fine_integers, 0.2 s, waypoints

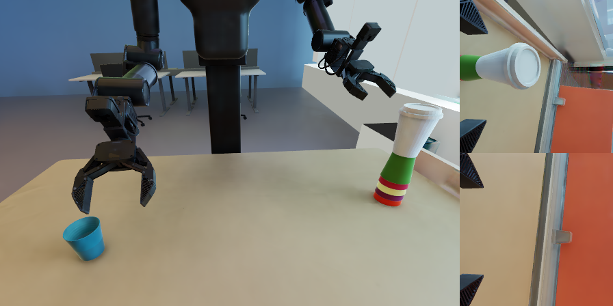R 484 -226 172, 81 12 -57, 15 -99 2, 103. L 175 473 307, 84 22 -50, 25 -97 1, 103. Camera 806 -2 466, -89 2 -45, 3 100 -3
48394,-22623,17249,-27257,-2238,-14266,10300,17525,47285,30711,-25982,-3394,-14991,10300

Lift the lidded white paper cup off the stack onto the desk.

48394,-22623,17249,-27257,-2238,-14266,10300,18229,47575,30324,-25953,-3407,-15003,10300
